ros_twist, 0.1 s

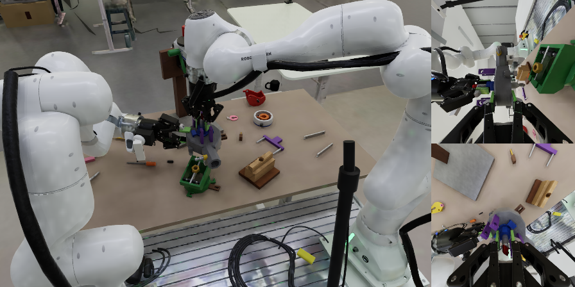R 365 53 220, 0 1 -100, -68 -73 -1, 28. L 388 97 170, -48 -88 -1, 0 1 -100, 41. Camera -397 231 834, 72 -21 -66, -28 -96 0

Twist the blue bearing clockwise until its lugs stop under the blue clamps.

right_twist: {linear: {x: 0.000, y: 0.000, z: 0.000}, angular: {x: 0.00, y: 0.00, z: -0.04}}
right_gripper: {position: 0.042}
left_twist: {linear: {x: 0.000, y: 0.000, z: 0.000}, angular: {x: 0.00, y: 0.00, z: 0.00}}
left_gripper: {position: 0.001}
